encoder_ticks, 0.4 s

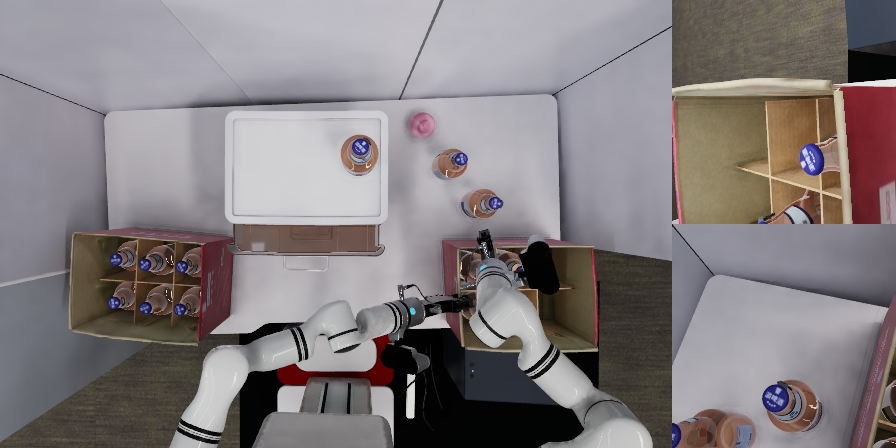R joints 57 51 -136 -94 77 79 120, 404 -341 311, 26 -21 -94, -92 -34 -17, 45. L joints -93 -115 151 54 -100 -21 114, 289 -288 259, 5 -77 -64, -3 64 -77, 19. Camera 483 -62 1400, -2 3 -100, -2 -100 -3
2694,2630,506,983,2927,2952,3412,45,993,741,3771,2667,911,1806,3341,19

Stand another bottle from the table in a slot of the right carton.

2727,2858,623,1235,2712,3049,3181,45,993,741,3773,2666,911,1803,3341,0
